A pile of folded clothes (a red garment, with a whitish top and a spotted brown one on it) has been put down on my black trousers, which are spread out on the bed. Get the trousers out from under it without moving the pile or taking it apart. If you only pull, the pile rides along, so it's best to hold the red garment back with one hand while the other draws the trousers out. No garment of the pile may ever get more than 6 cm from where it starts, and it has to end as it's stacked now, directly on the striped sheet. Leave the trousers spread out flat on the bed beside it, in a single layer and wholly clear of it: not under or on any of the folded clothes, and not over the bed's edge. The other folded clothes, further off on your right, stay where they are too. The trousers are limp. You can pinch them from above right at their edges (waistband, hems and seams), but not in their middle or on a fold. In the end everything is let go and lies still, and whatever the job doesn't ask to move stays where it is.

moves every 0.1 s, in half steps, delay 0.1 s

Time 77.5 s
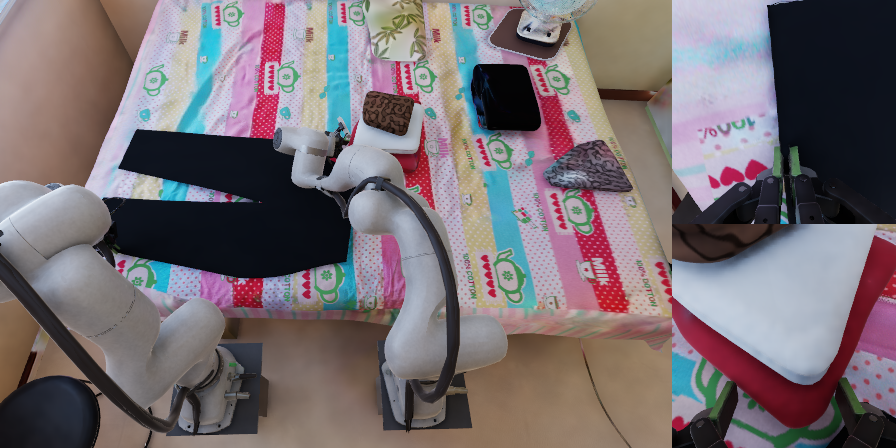C562 R525792481574560531539500408091e538705369 L328793382499600500524501597010e382645322

L501492520502504496490
L503492516
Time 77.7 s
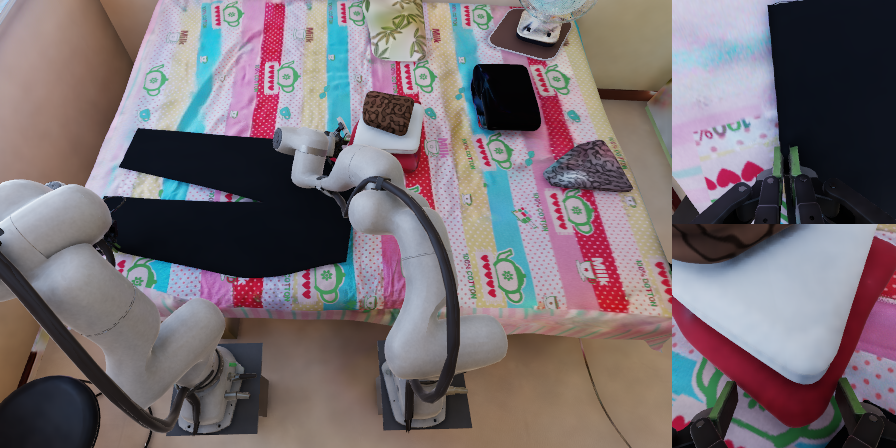C562 R525791481574560532539500408091e538705369 L327793383499600500524501597010e382645322

L503490514
L503488514
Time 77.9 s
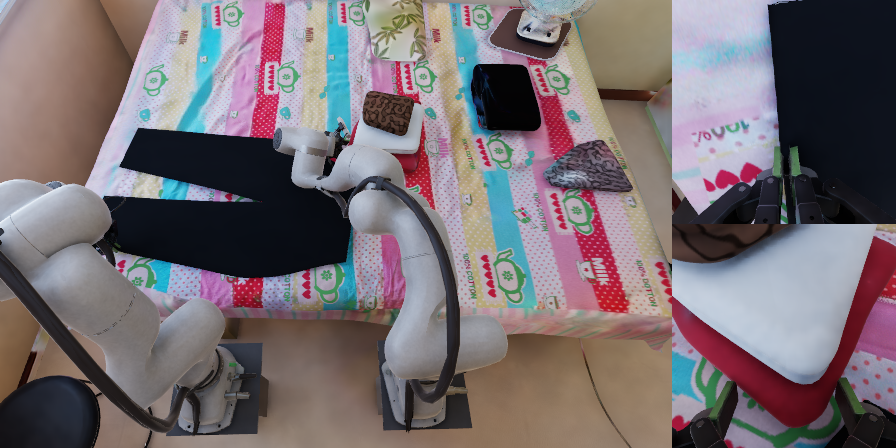C562 R526791481574560532539500408091e538705369 L327793383499600500524501597009e382645322

L505488514
L505488514
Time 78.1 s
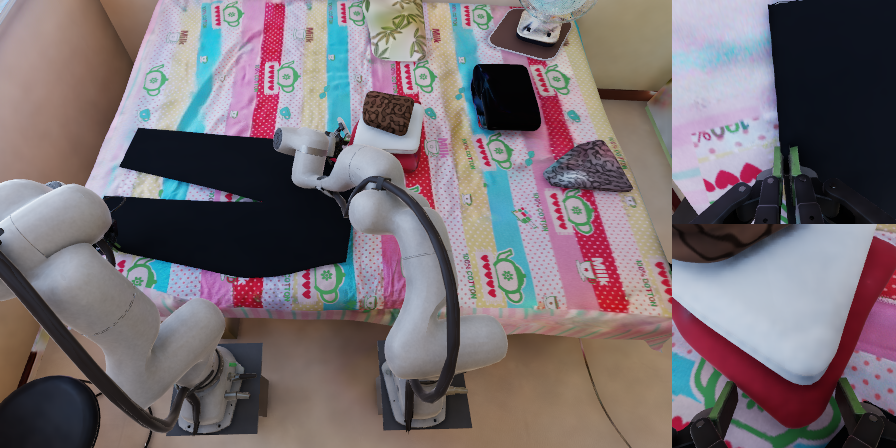C562 R526792481574560531539500408091e538705369 L327793383499600500524501597009e382645322

L505490512
L505492508
